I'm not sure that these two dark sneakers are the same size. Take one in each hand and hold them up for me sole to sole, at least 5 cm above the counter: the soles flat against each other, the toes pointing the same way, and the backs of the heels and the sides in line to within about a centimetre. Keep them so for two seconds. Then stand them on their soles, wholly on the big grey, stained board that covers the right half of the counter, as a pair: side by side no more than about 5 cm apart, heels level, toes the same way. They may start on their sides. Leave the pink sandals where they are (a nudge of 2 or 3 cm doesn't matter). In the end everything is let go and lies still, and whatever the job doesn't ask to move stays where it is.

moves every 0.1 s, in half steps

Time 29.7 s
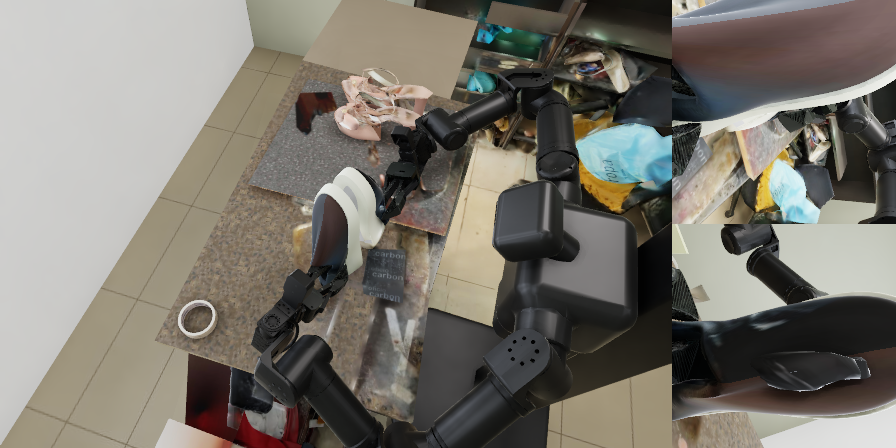C559 R525735393454505411418537545014e635710477 L501732361556534576579508439023e530734261

R503496501501500502490 L499498509501502502490e494482496
R503494501499500503490 L498500505500502504490
R503494501499500503490 L499498507
R499496503 L498496505
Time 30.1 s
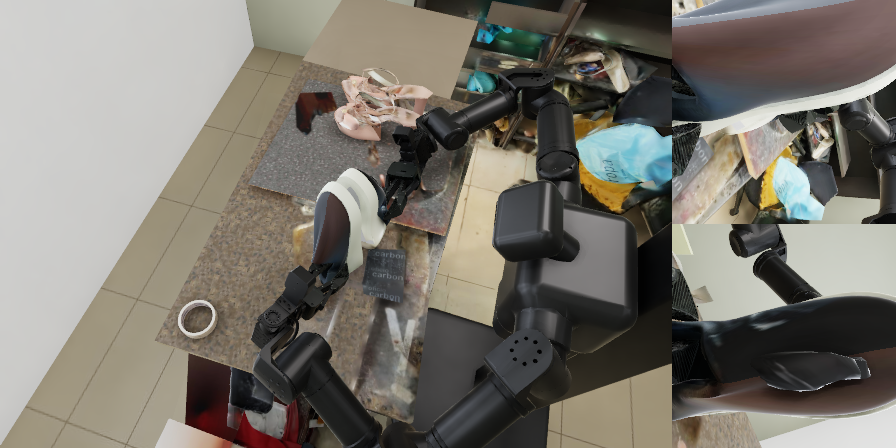C559 R526735392455506411417535544014e635709477 L502732362556535575578509438023e529732261

R499496503 L497496503
R497496503 L497498503
R497496503
hold
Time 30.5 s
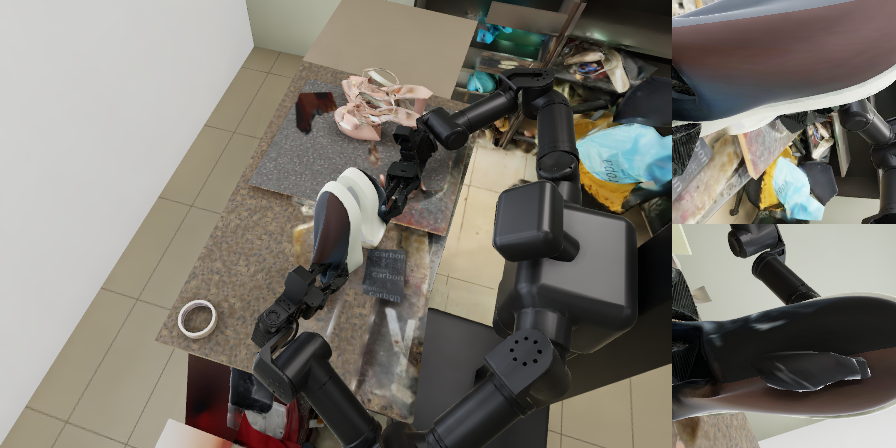C559 R526735392455505411417535544014e635709477 L501732362556535575578509438023e529732261

hold
hold
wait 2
R499500498 L503498501
R497500497 L503500503
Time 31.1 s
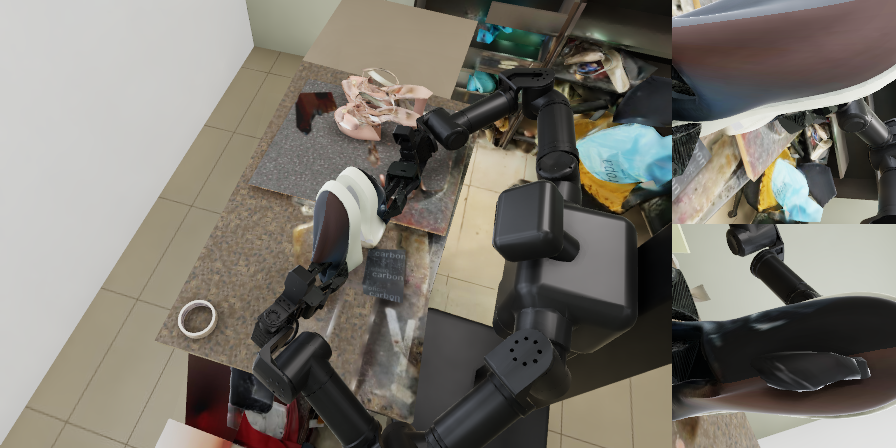C559 R526735393454505411418535545014e635709477 L501731363556534576578510438023e529732261

R498498494 L503500503500502500490
R497498493 L503502503
R497498493 L504500505
R497498493 L504500505e498486494
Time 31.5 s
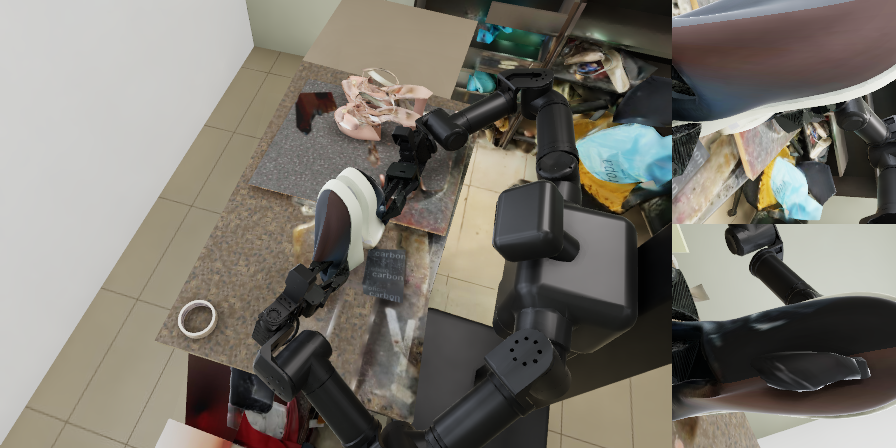C559 R525735392454505411418535545014e634710477 L502731364556534575577510438023e529732262

R495496493 L504500505e497484493
R495496493501498502490 L503502501
R495496493 L503500503
R497498493 L503500503
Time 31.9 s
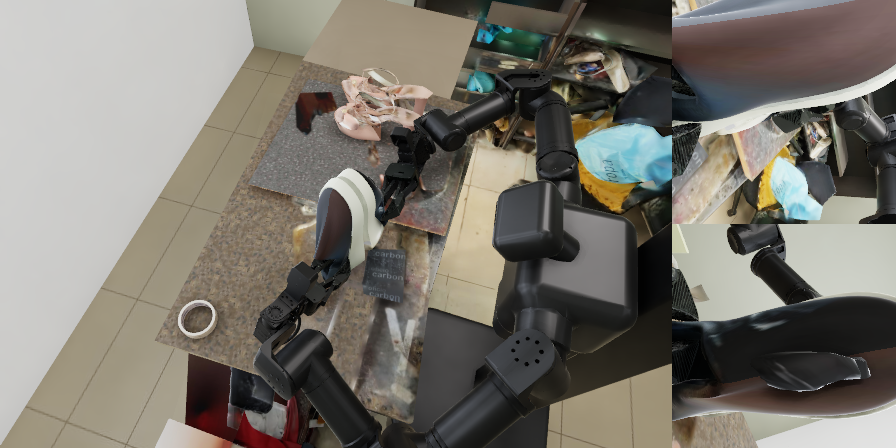C559 R524735391454505411417535544014e633710477 L503731364556534575577510437023e529730261

R497498493 L503500503
R495498493 L504500505
R495496493 L504500505
R495496493499498503490 L504500505
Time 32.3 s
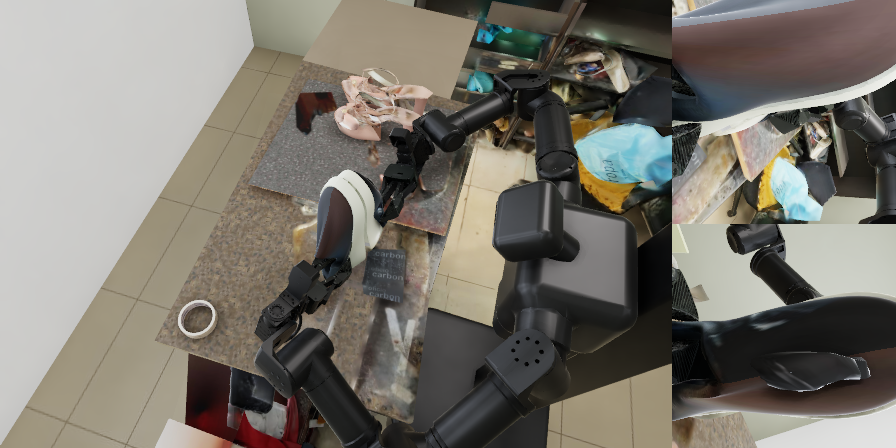C559 R524734390454504411417535544014e632711477 L503731365556534575577510438023e529730261

R497496493 L504500505500502500490
R497498493 L504500505e496488500
R497500493 L504500505e497486497
R497500493 L501502502
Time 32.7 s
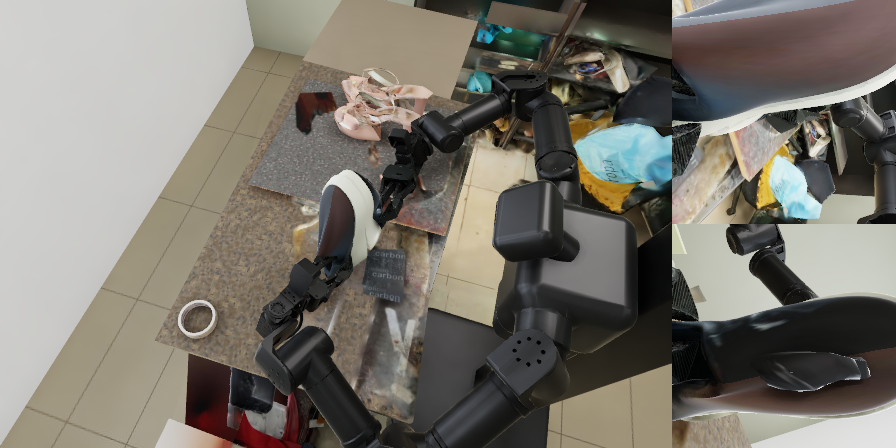C559 R523734389455503411417534544014e631711477 L504731366557534575577510437023e528729261

R498500494
hold
hold
hold
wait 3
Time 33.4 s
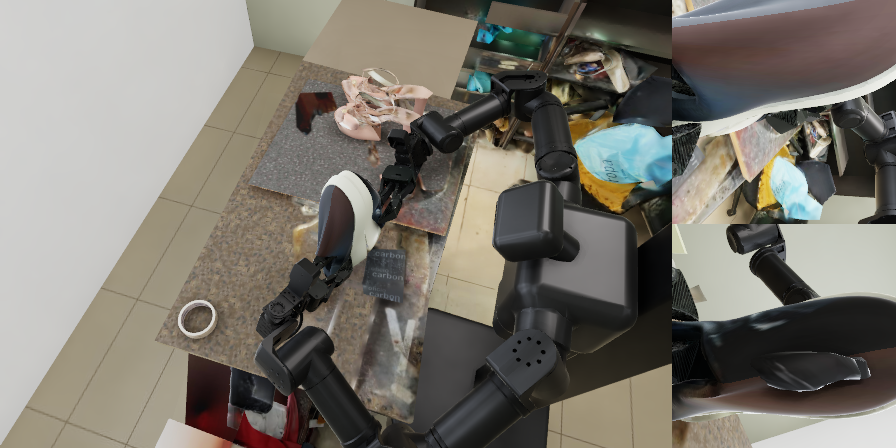C559 R523734389455504411417534544014e631712477 L504731366557534575577510437023e528729261

hold
hold
hold
hold
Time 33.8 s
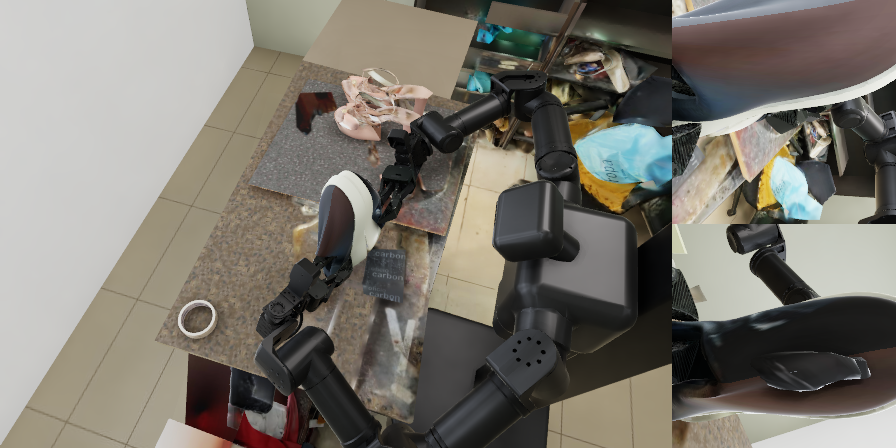C559 R523734389455504411417534544014e631712477 L504731366557534575577510437023e528729261

hold
hold
hold
hold
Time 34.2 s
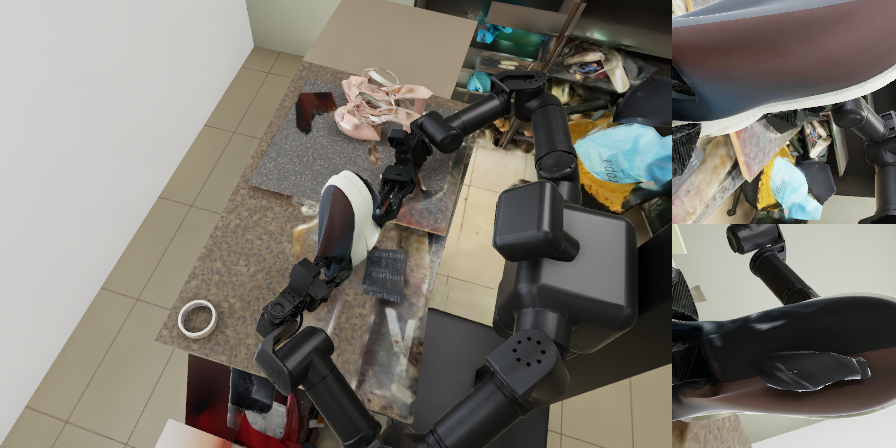C559 R523734389455504411417534544014e631712477 L504731366557534575577510437023e528729261

hold
hold
hold
hold
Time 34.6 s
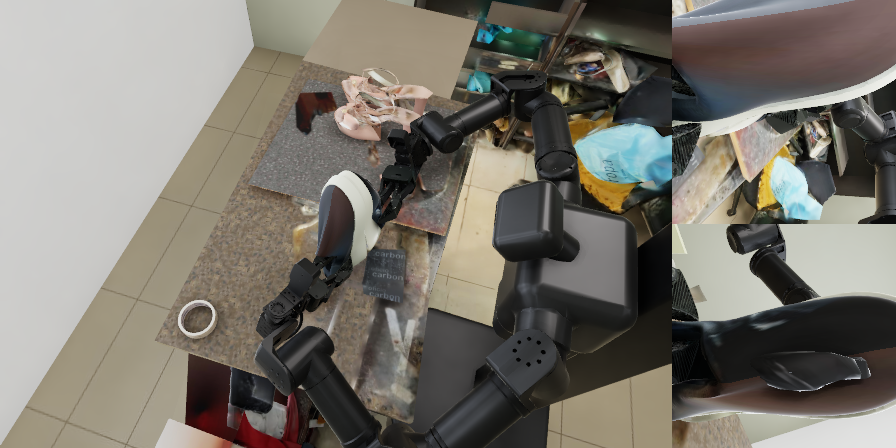C559 R523734389455504411417534544014e631712477 L504731366557534575577510437023e528729261

hold
hold
hold
hold
